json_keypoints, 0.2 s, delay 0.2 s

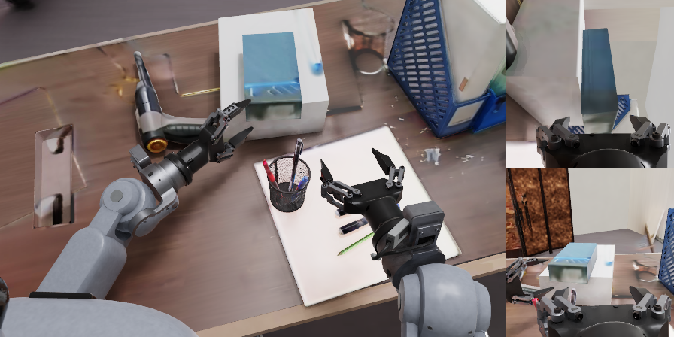R 413 -325 220, 92 26 -30, 26 -96 -2, 90. L 559 -153 141, 70 -72 0, 1 1 100, 89. Camera -2 -199 861, 52 4 -85, 3 -100 -3
{"right": {"points": [302.7, -355.6, 255.1, 398.7, -272.0, 220.5, 427.6, -377.9, 218.8]}, "left": {"points": [475.4, -67.6, 140.6, 559.6, -152.8, 195.4, 558.9, -154.0, 86.7]}}

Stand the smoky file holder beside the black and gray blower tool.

{"left": {"points": [503.7, -97.7, 141.6, 587.2, -184.0, 190.8, 587.0, -184.1, 92.1]}}
